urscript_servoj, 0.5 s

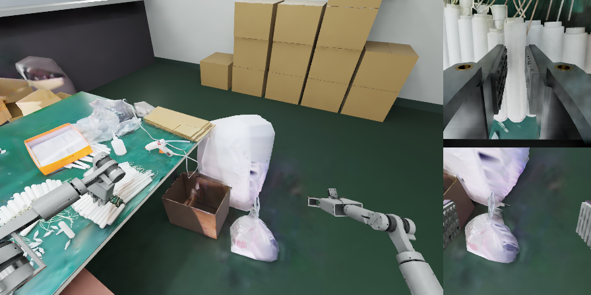R joints -97 96 111 -99 26 46 -12, 610 -412 25, 74 4 -67, 3 -100 -2, 81. L joints 48 87 -65 -62 -7 95 -11, 587 500 41, 18 43 -88, -34 -82 -47, 14. Torso joints 180. Base. Camera 57 1 755, 77 0 -63, 0 -100 0
servoj([-1.6936, 1.6771, 1.9290, -1.7337, 0.4506, 0.7979, -0.2085]) # right
rq_move(0) # right
servoj([0.8308, 1.5117, -1.1431, -1.0833, -0.1289, 1.6620, -0.2002]) # left
rq_move(211) # left
set_torso([0.180])
set_base([0.000, 0.000, 0.0000])

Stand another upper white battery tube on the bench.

servoj([0.8269, 1.5077, -1.1471, -1.1385, -0.1340, 1.7237, -0.1989]) # left
rq_move(242) # left
set_base([0.000, 0.000, -0.0004])
